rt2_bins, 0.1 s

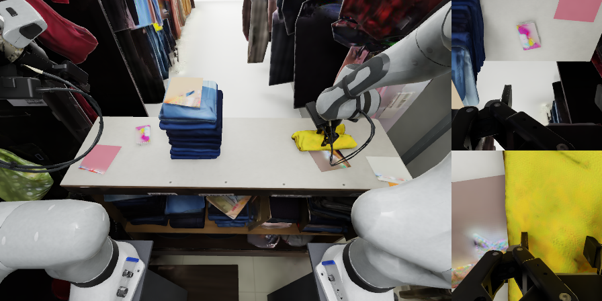R 508 -407 21, -1 -1 -100, 99 11 -1, 59. L 348 416 394, 47 2 -88, -1 100 2, 88. Camera -106 2 705, 63 2 -78, 1 -100 -1

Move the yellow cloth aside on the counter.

0 128 128 129 128 127 128 195 128 128 128 128 128 128 0
